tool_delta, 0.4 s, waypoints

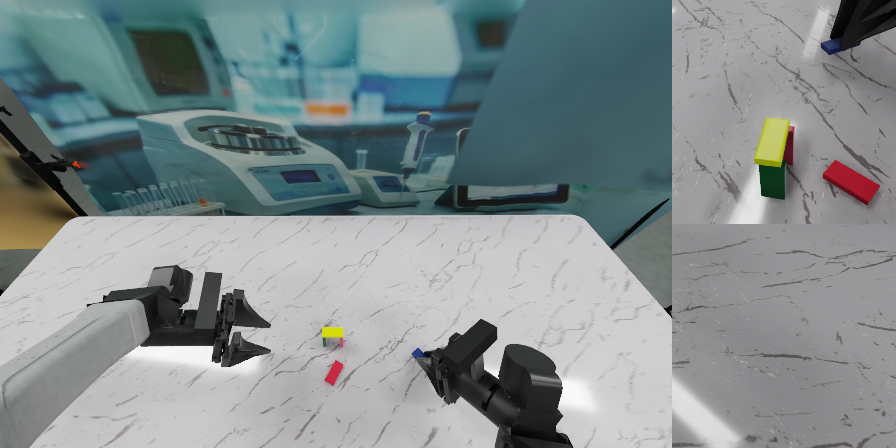R 170 583 181, -51 45 73, 82 1 57, 16. L -143 536 207, 91 39 15, 15 1 -99, 46. Camera 619, -1 72 69, 100 1 0

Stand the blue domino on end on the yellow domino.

R550476507485483548484 L500500500500500500499
